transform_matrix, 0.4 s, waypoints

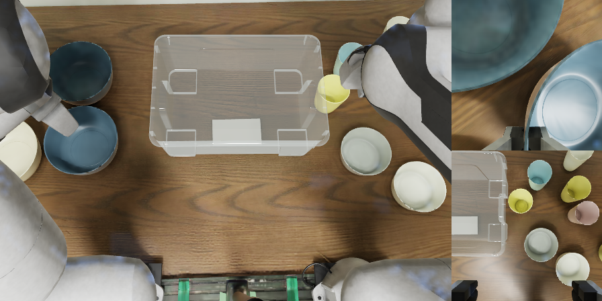R 329 -249 322, -1 -1 -100, 2 -100 1, 78. L 382 425 66, -13 -16 -98, -60 -78 21, 4. Camera 30 38 891, 32 -1 -95, 0 -100 1
right matrix: 1.000 0.019 -0.007 0.329 0.019 -1.000 -0.007 -0.249 -0.007 0.007 -1.000 0.322; gripper: 0.078
left matrix: 0.792 -0.597 -0.125 0.382 -0.610 -0.775 -0.164 0.425 0.001 0.206 -0.979 0.066; gripper: 0.004

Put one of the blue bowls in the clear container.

left matrix: 0.856 -0.506 -0.111 0.378 -0.518 -0.839 -0.170 0.416 -0.008 0.203 -0.979 0.154; gripper: 0.000
